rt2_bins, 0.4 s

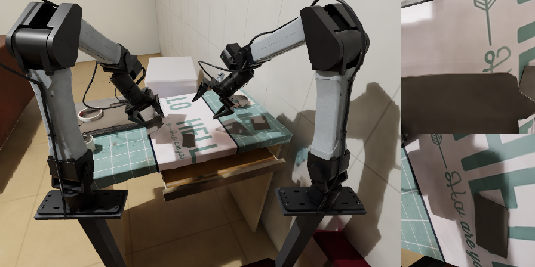R 321 -19 110, 0 69 -73, -6 -72 -69, 97. L 310 167 68, 1 -47 -88, 14 -87 47, 69. Camera -353 16 521, 79 -2 -62, -2 -100 1

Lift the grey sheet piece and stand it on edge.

0 144 114 146 187 129 128 0 146 95 149 70 123 124 89
